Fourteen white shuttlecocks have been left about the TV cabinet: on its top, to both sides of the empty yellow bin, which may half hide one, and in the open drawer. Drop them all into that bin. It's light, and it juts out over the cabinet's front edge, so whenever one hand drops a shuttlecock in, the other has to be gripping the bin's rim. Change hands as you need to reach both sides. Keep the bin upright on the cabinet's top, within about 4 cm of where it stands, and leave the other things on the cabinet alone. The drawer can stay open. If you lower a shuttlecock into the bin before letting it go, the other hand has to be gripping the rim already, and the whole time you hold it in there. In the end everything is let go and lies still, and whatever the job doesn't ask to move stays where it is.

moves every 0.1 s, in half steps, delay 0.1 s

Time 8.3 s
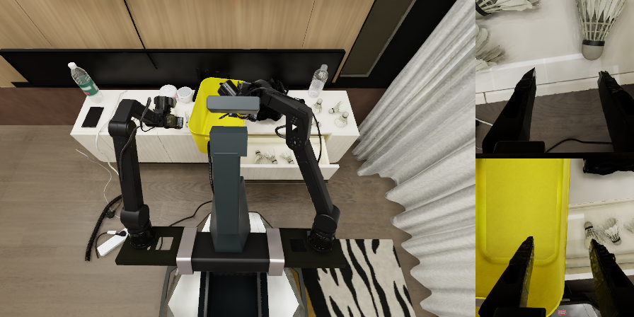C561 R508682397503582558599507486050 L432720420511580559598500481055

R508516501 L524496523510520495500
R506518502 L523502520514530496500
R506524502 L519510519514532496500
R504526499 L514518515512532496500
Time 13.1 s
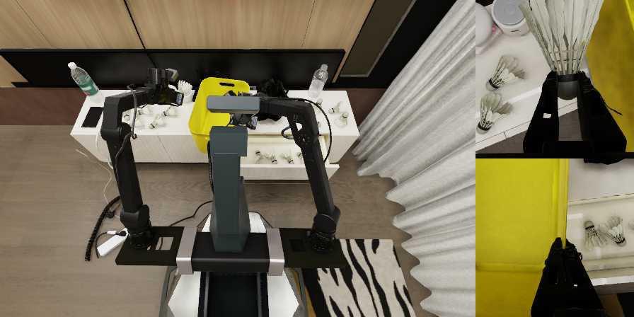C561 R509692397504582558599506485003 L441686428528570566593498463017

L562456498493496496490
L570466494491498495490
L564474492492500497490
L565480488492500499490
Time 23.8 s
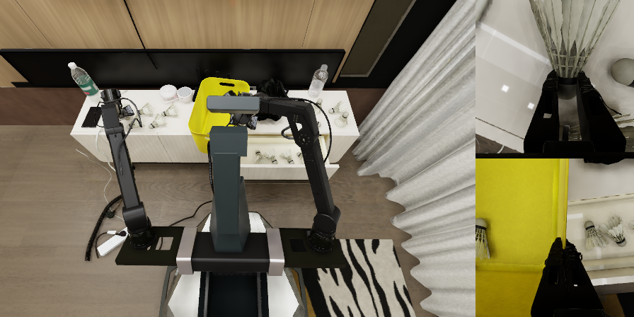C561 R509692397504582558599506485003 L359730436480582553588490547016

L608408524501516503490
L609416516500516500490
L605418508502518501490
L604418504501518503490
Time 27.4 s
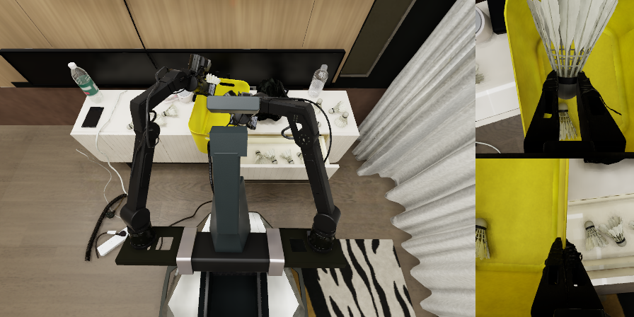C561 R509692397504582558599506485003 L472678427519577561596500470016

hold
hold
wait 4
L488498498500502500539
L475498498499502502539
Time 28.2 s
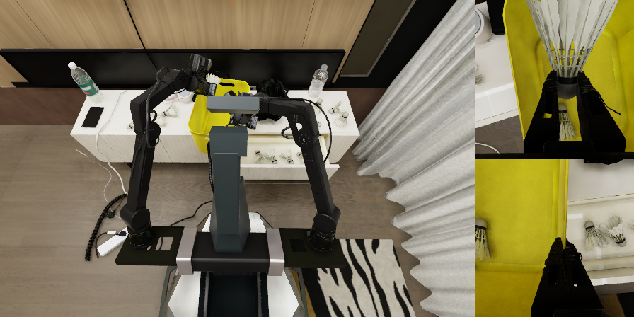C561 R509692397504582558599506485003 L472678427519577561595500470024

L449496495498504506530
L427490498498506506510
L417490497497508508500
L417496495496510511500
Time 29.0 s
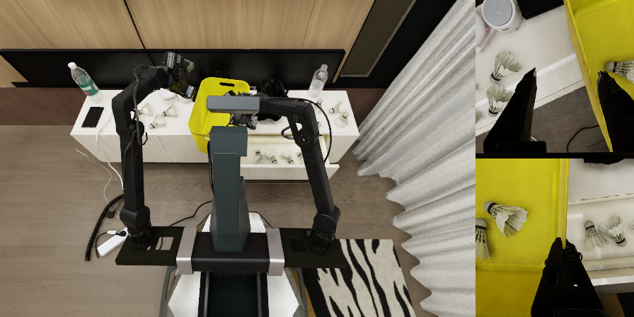C561 R509692397504582558599506485003 L449679425519583553588509454054

L426524500494520513500
L428538501492518512500
L430544500490518509500
L432548500491518508500
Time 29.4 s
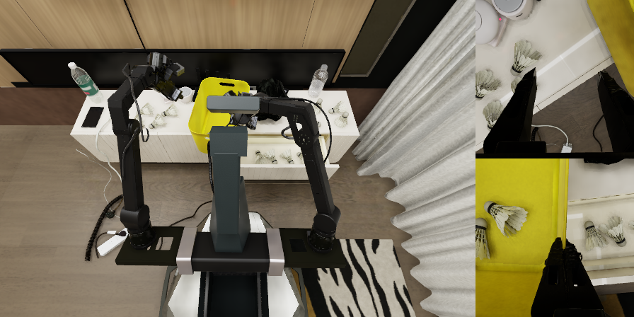C561 R509692397504582558599506485003 L436684425520586547579514440054

L432548500492516506500
L435546499492514506500
L436550497492512504500
L437550500495512502500
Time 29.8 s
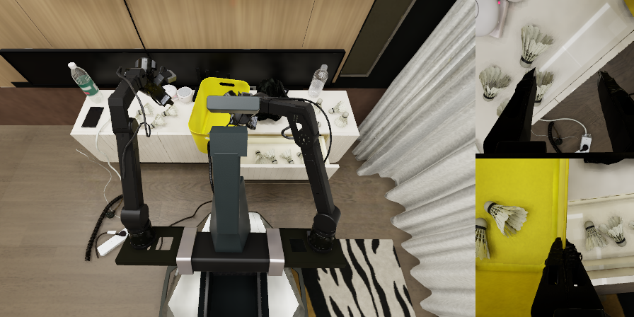C561 R509692397504582558599506485003 L424693426522589540570514430054

L437550498495512502500
L439552498496510501500
L438552496496508501500
L444544496497506501500
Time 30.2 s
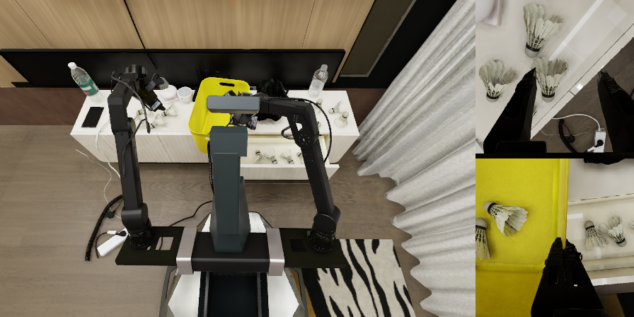C561 R509692397504582558599506485003 L413702425525590535563513423054

L446546492498506499500
L448546493499508497500
L454540493
L460536493498502499500
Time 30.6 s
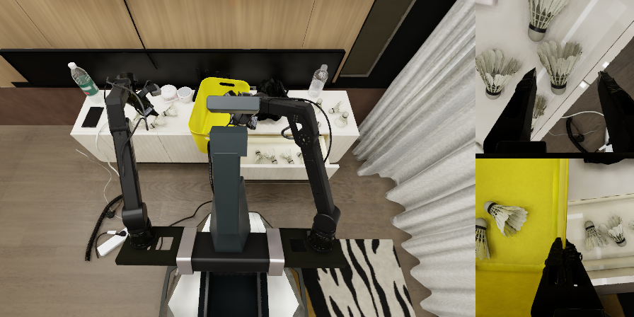C561 R509692397504582558599506485003 L403711424527591533559512420054

L468530493501504498500
L473528493
L475526492498502499500
L481522494
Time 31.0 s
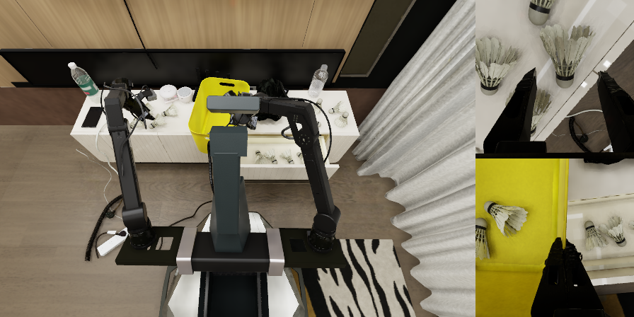C561 R509692397504582558599506485003 L398716423528590532557511419054

L482516496
L484510497501502498500
L487510495
L487512495
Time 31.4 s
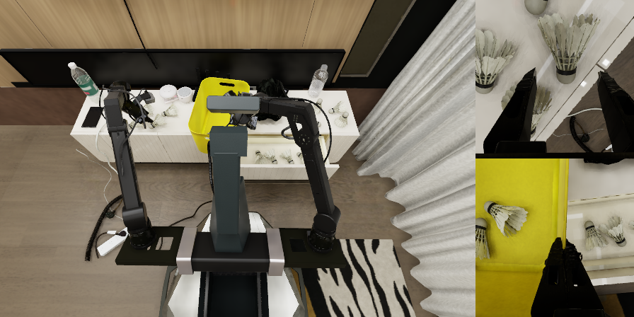C561 R509692397504582558599506485003 L395719422529591531556510418054

L488512498
L491510497
L494504498
hold
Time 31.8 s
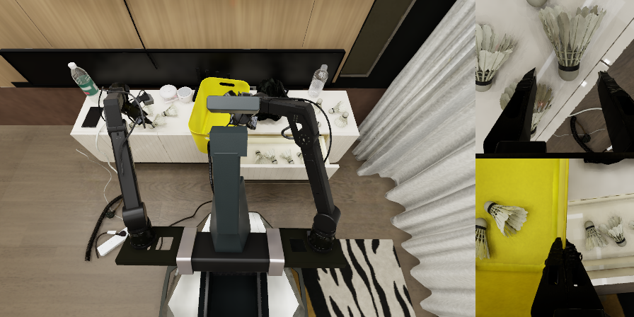C561 R509692397504582558599506485003 L394721422529591531556510418054

hold
hold
L497512501
L499526502
L500538500
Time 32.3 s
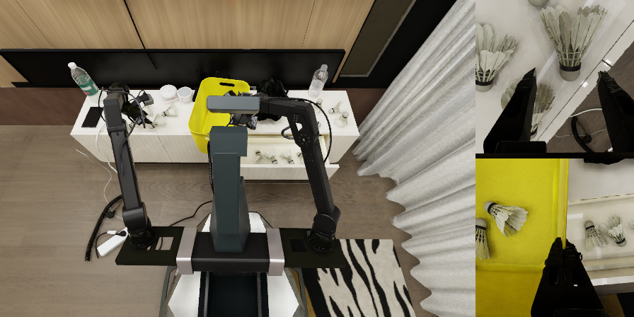C561 R509692397504582558599506485003 L393722423529590532556511418054

L501540496
L503534499
L504526499
L504522501
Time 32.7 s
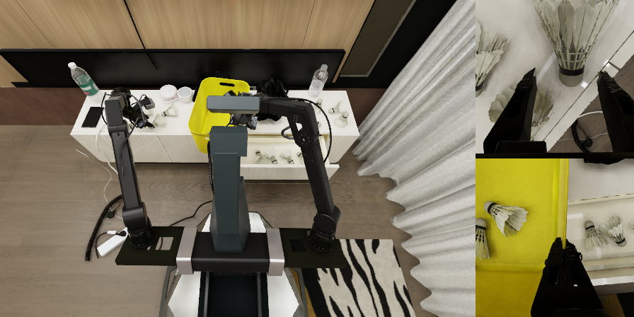C561 R509692397504582558599506485003 L393728422529590532556511418054

L503518499
L503518499
L503518499
L504518501
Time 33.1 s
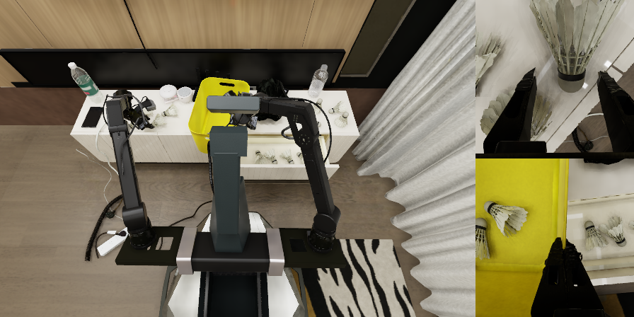C561 R509692397504582558599506485003 L393731423530590532556511418054

L502512501
L502506501
hold
hold
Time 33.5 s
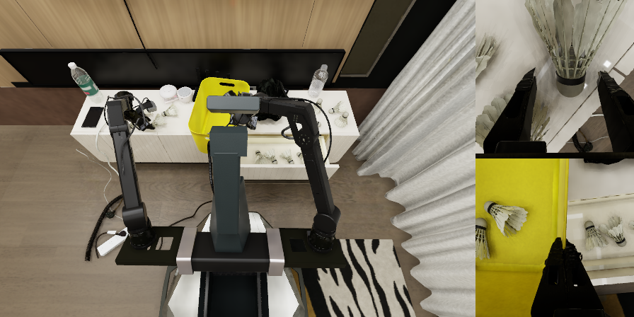C561 R509692397504582558599506485003 L394733423530590531556510418054

hold
L500502500500502500460
L500502500500502500460
L501502498500500500460
L501500498500500500479
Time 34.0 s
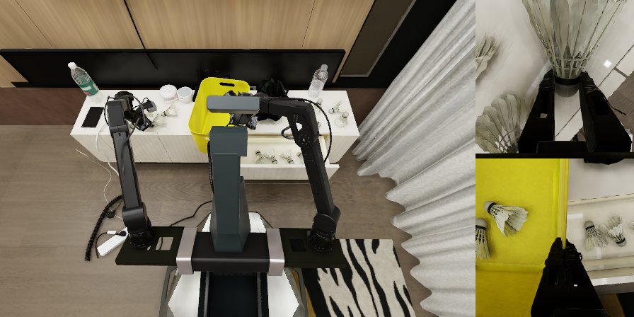C561 R509692397504582558599506485003 L393734423530590531556510418019

L503500499500500500484
L503500499500500500485
L500500500500500500484
L510472501
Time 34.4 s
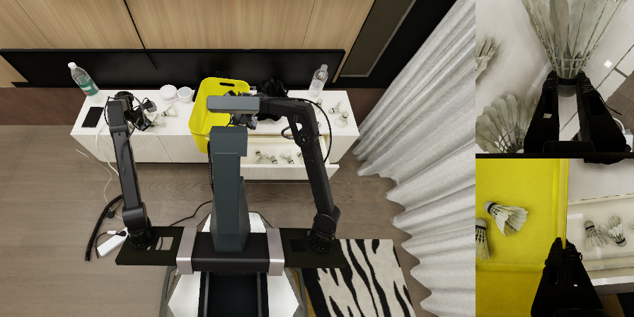C561 R509692397504582558599506485003 L394734423530590532556511418016

L519444506
L545414517506502500490
L564394528511502499490
L584394526510502497490
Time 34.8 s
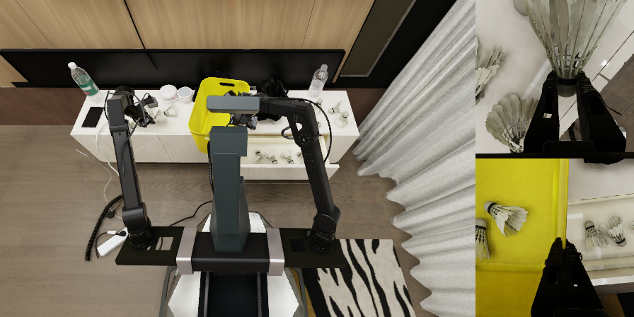C561 R509692397504582558599506485003 L401722424530590532556510418016

L589402524510500497490
L593408519510500495490
L596410516511500493490
L596408509511500491490
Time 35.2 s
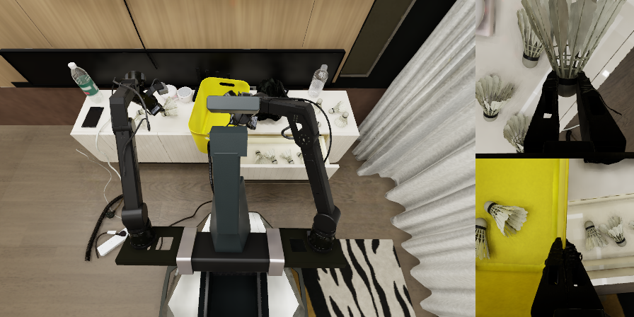C561 R509692397504582558599506485003 L416707427532588536557512419016

L595408505510498489490
L595408501509498486490
L594408498511498487490
L594410492510496484490
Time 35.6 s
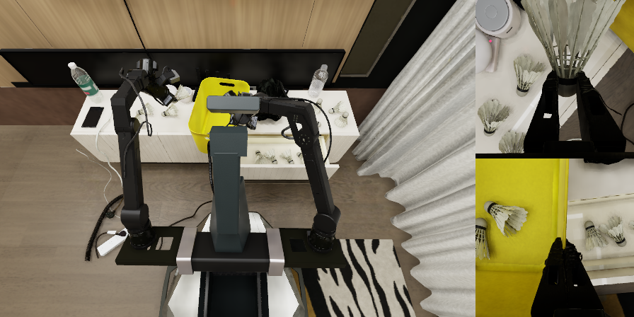C561 R509692397504582558599506485003 L435691428538583541560512421016

L596408486509494480490
L597412482506494477490
L599416481504496476490
L577444486503498484490
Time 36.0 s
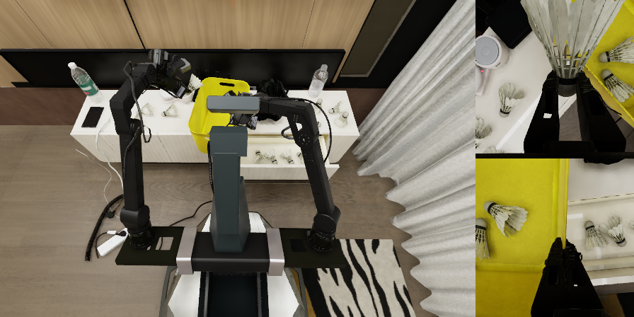C561 R509692397504582558599506485003 L456673425548575546566504425016

L551470492503500491490
L533488496
L525490500501498496490
L523492500
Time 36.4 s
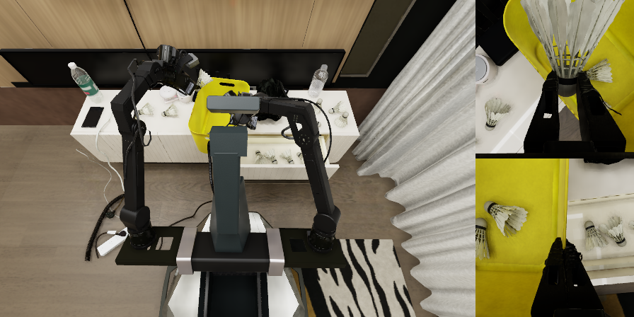C561 R509692397504582558599506485003 L464669423551572547566502425016

L517494499499500496490
L516496501
L515498501
L517498499
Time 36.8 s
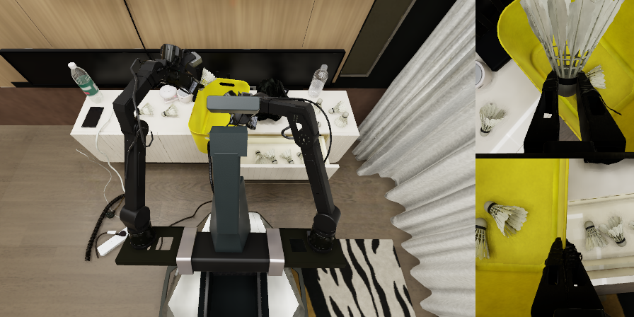C561 R509692397504582558599506485003 L467668424552571547566501425016

L513498500501498498490
L506498500
hold
L497494501
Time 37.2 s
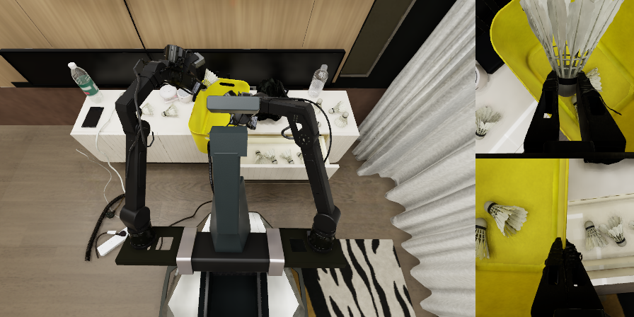C561 R509692397504582558599506485003 L469669423552571547566500425016

L497492501
L497494501
L499496502
hold
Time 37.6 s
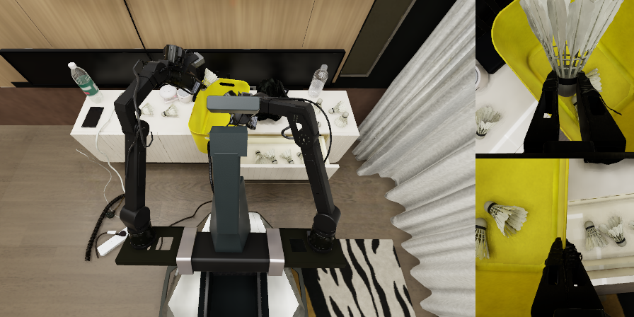C561 R509692397504582558599506485003 L469668423552571547567500426016

hold
hold
hold
L488504498497502501539
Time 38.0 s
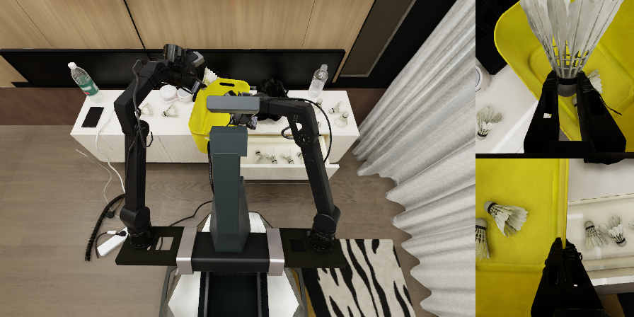C561 R509692397504582558599506485003 L469667424553570548567501426016

L476508496497502503539
L453518495496504505530
L436528491494506506510
L426526494494504506500
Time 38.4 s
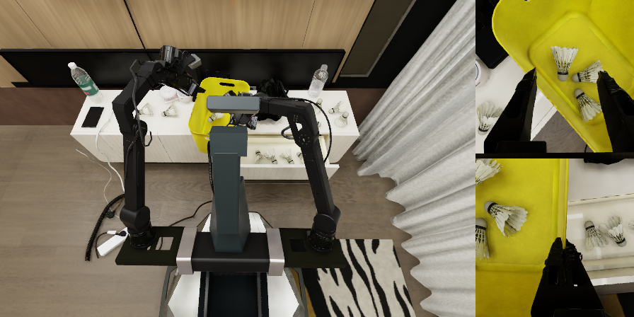C561 R509692397504582558599506485003 L464670422552573544565500424053

L427528496494504504500
L427534496492504504500
L429536497492502504500
L430536500493500502500
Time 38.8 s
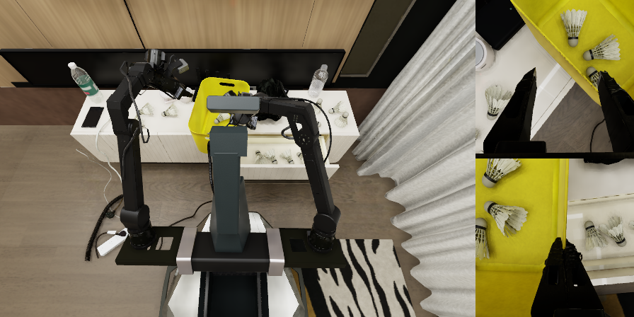C561 R509692397504582558599506485003 L450675421552576539561499421054

L430538500
L430540501494500500500
L431540504
L430540508496496499500
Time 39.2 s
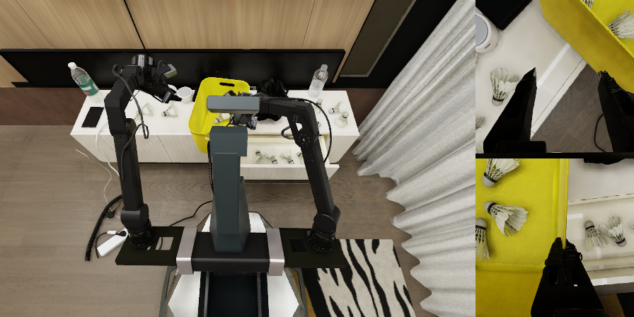C561 R509692397504582558599506485003 L438682421553577536560496420054

L430538508
L429540510501496498500
L429540510501496496500
L430540508501496496500
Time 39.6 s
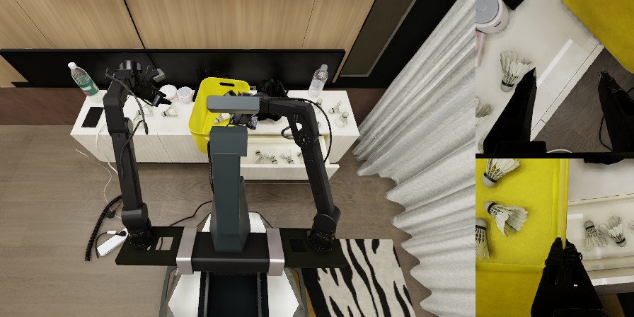C561 R509692397504582558599506485003 L424689423554576537561495421054

L430538508501494496500
L430538508501494496500
L430536508503496497500
L428538507503496497500
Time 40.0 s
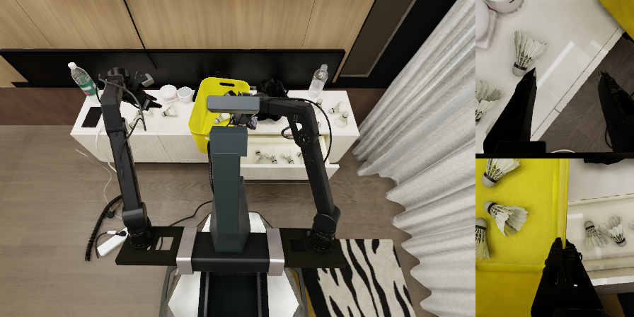C561 R509692397504582558599506485003 L412696424555574539563494423054

L428536507505494498500
L429536505505494498500
L429534503505494498500
L428538501505494498500
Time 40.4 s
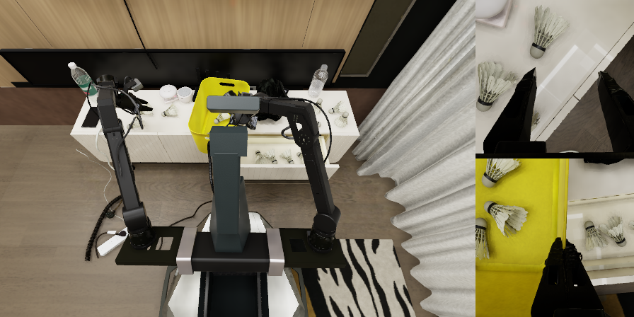C561 R509692397504582558599506485003 L400702425555572543565494425054

L428536501507494498500
L429536497507494498500
L430538495505496498500
L444530496504496499500
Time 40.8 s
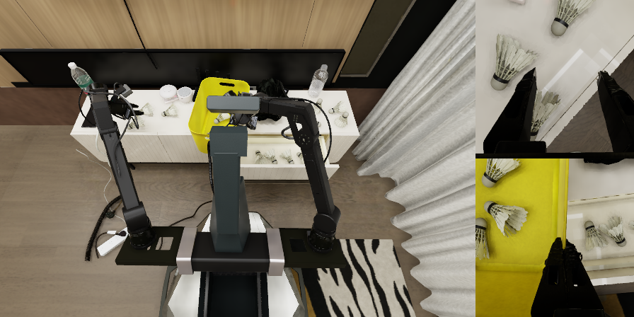C561 R509692397504582558599506485003 L385709425555568548568497427054

L447530495503496499500
L449528495507496498500
L463520496
L467524493
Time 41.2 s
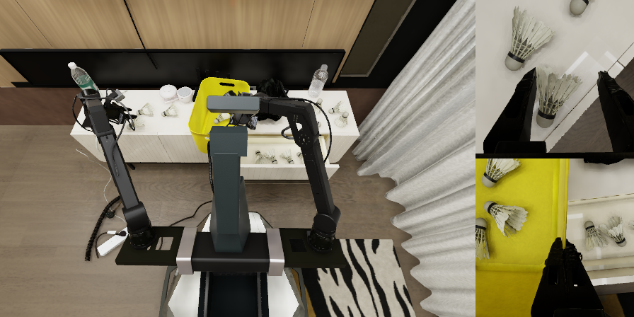C561 R509692397504582558599506485003 L377714424554567551570498428054

L468522493503498499500
L468524493
L470520494
L476516496502498501500
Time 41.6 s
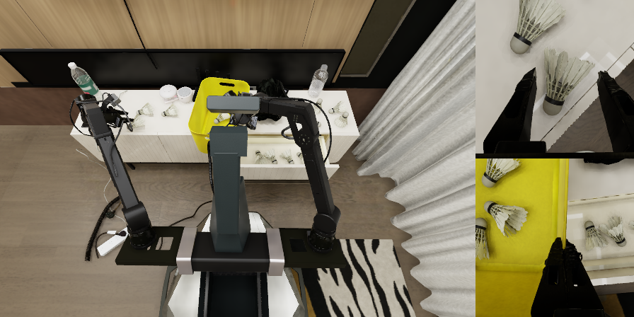C561 R509692397504582558599506485003 L371719423554566552571498429054

L482510498
L484508497504500499500
L484510497
L484512497
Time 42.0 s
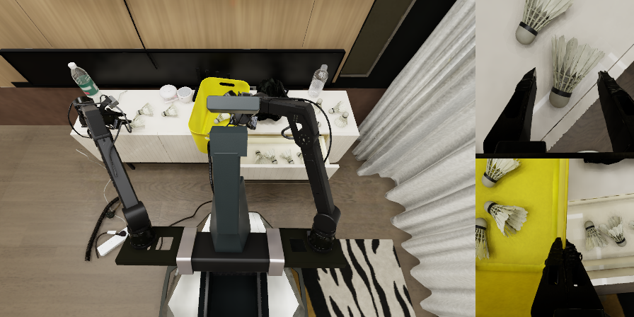C561 R509692397504582558599506485003 L369720423554565553571499430054

L484512497
L489506496
L494502498
hold
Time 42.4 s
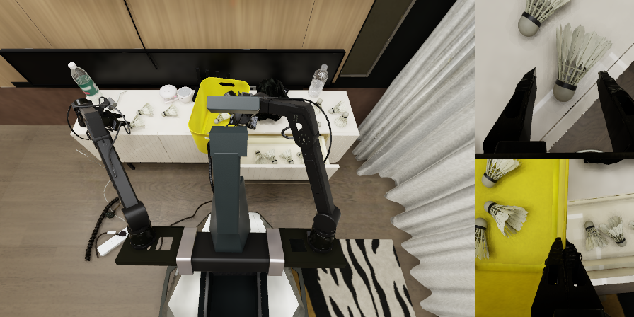C561 R509692397504582558599506485003 L367722422554565554571499430054

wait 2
L498514499
L498528499
L501540498501498498500
L501540498
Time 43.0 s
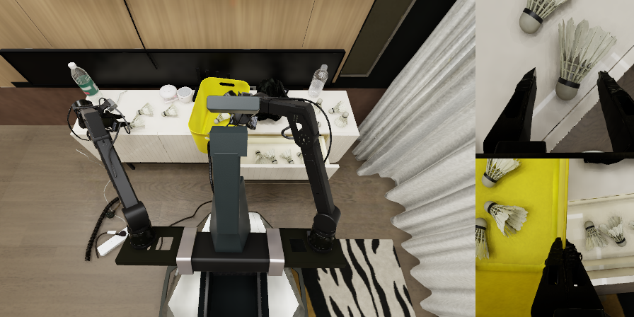C561 R509692397504582558599506485003 L365726422553565555572501430054

L505532498
L504524501
L502520501
L503520499
